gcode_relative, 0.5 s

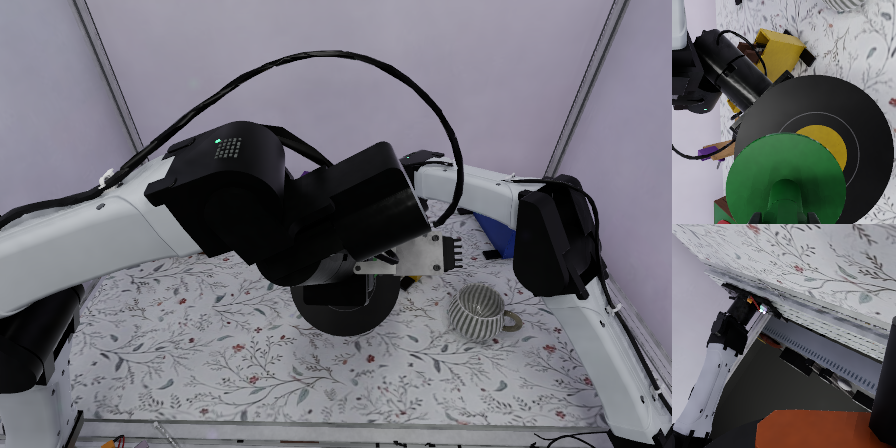R 270 6 159, -58 69 -43, -43 -71 -56, 20. L 155 -15 326, 65 -29 -71, -74 -1 -67, 20. Camera -166 -6 654, 76 3 -65, 3 -100 -2

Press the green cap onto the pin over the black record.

T1 G91 G1 X0.0 Y0.0 Z0.0 A0.0 B0.0 C0.0 S0.0
T2 G91 G1 X-7.5 Y0.6 Z-46.2 A5.4 B-0.8 C-1.7 S0.0
